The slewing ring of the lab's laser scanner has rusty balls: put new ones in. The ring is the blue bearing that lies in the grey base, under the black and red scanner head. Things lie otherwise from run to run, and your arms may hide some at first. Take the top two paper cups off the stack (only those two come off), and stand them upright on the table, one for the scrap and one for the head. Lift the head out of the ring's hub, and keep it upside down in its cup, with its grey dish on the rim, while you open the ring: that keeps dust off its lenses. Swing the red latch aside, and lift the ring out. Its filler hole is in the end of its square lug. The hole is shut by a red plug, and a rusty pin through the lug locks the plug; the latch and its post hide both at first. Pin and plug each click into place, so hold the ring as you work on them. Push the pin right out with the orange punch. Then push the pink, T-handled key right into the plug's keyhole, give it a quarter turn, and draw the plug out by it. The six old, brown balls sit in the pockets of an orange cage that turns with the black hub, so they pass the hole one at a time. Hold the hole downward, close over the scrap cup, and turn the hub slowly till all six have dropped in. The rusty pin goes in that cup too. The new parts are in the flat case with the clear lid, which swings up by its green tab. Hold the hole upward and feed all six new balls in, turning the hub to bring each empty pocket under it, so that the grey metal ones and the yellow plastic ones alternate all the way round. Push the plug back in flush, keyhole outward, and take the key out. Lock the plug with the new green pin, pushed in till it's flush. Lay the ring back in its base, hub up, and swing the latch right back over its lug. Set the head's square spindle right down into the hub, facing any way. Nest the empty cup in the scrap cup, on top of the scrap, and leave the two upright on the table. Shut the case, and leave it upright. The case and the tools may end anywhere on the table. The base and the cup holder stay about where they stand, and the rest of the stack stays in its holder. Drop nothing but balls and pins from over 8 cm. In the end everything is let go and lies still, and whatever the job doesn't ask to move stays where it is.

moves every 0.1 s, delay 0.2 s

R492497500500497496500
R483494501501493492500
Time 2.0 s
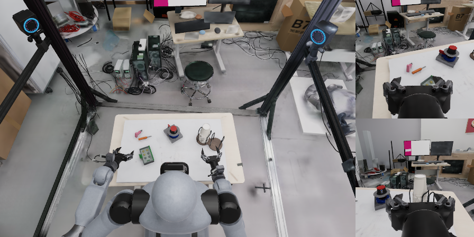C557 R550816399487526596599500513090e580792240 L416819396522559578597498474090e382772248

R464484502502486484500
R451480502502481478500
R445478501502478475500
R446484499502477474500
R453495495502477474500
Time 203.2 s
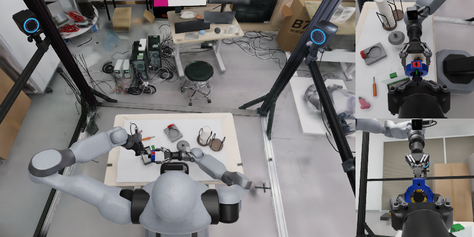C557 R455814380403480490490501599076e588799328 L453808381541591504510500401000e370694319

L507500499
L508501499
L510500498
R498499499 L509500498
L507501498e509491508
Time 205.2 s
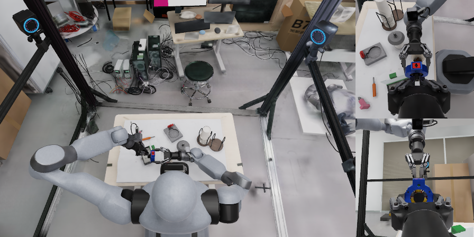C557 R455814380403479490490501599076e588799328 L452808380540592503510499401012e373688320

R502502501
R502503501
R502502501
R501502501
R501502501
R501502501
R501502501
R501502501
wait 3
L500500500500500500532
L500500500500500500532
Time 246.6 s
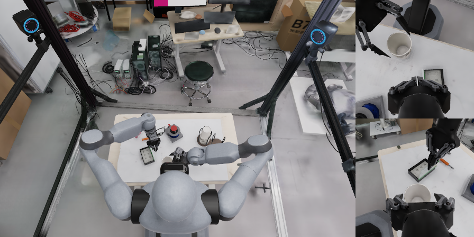C557 R480837380441578521534500594089e606736358 L461840397509597476407500464004e392731360

R513465493 L494514498
R513463493e516472484 L489508496
R511461494e514470483 L481501495
R511461495 L476498491
R510462494 L473500491
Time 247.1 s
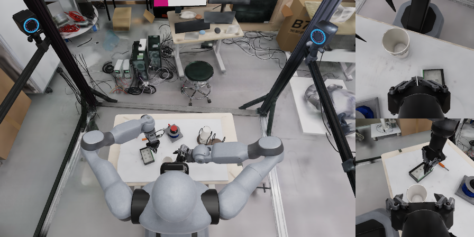C557 R487821378441578521534500594089e614727350 L458845396510596475407500463004e391733358

R508462496 L474503491
R505472497e505477488 L476509491
R502482498e500477494 L476513491
R502493498 L479517491
R500498498 L482520492
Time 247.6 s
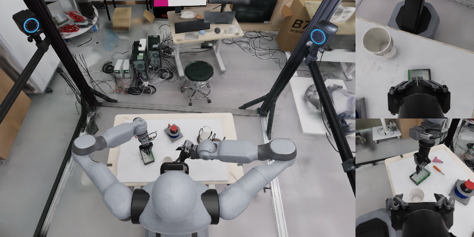C557 R491806376441578521534500594089e619716344 L446847392510597476407500463004e384733352

R499500498 L487520494
R499500498e494484503 L489519496
Re492481504 L492516498
L494514499
R501501498 L496509500
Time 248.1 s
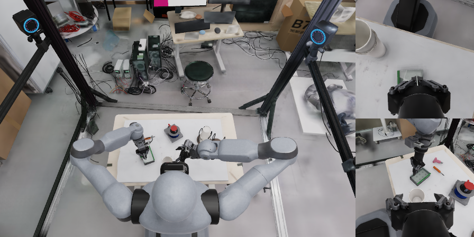C557 R491805376441578521534500594089e617711344 L441856389510596476407500463004e381736350

R500500498 L497507500
Re495490502 L497507500
Re495490502 L497506500
L497506500501499501505
R499501498 L497506500501499501505
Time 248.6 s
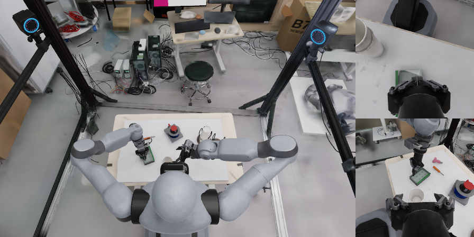C557 R491805376441578521534500594089e616708344 L441858389510596475407500464002e381737350

R499500498 L497506500500499501505
L497506500500499500505
L497506500500499500505
L497506500500498501505
L497506500500498501505
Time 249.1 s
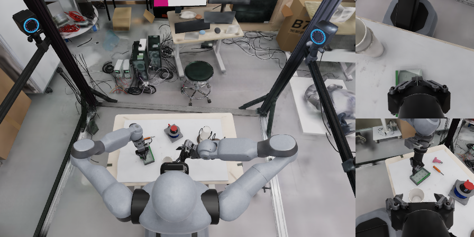C557 R491805376441578521534500594089e616707344 L441858389510596476407501464002e381737350

L496506499500499501505
L496506499500499501505
L496506499500499501505
L496506499500499501505
L496502499500499501505
L496497499500499501505
L496485500500499501505
L498473500
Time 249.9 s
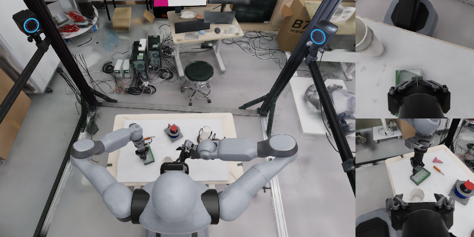C557 R491805376441578521533500594089e616707344 L440857389510597476407500463003e381736349

L500460505501500499540
L500453505501500499540
L499450507501500500540
L500451506501500500540
L500464506501500499540
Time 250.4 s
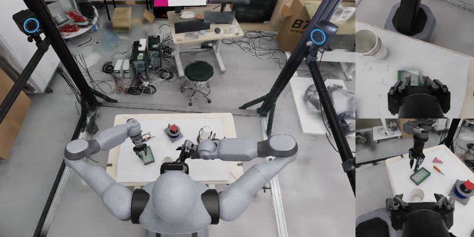C557 R491805376441578521533500594089e616707344 L439839389509596475407499462045e378730346

L500476505501500499532
L499489501500500500517
L500495501500500500506
hold
hold
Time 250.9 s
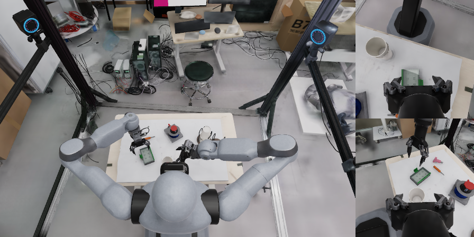C557 R491805376441578521533500594089e616707344 L439828391510596476407500462090e376725344

hold
hold
hold
hold
hold
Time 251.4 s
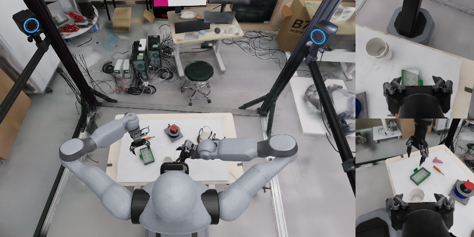C557 R491805376441578521533500594089e616707344 L439828391510596475407500462090e376725344

hold
hold
hold
hold
hold
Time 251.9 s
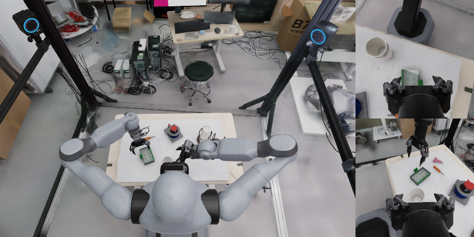C557 R491805376441578521533500594089e616707344 L439828391510596475407500462090e376725344

hold
hold
hold
hold
hold
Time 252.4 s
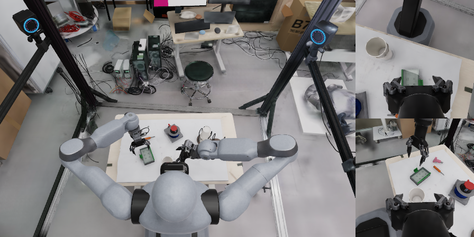C557 R491805376441578521533500594089e616707344 L439828391510596476407500462090e376725344

done
